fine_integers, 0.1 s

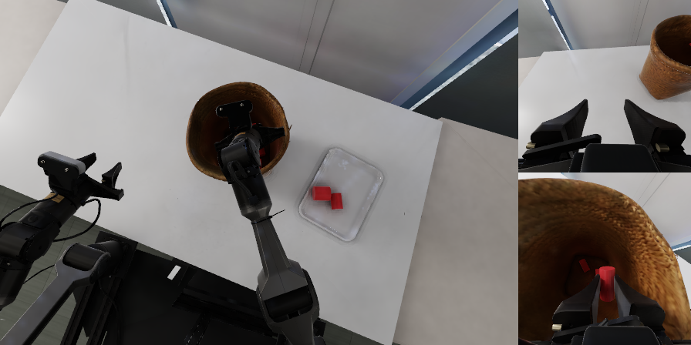R 454 27 206, 52 11 -85, 51 -83 20, 23. L 243 313 245, 79 9 -60, 4 -99 -10, 62. Camera 243 -74 843, 18 7 -98, 37 -93 0
45369,2672,20576,28374,8853,8504,2277,24289,31321,24497,-27196,189,-13412,6172

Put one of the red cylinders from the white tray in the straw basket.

45299,3861,18512,27880,9942,8029,1146,24291,31324,24498,-27189,188,-13414,6208
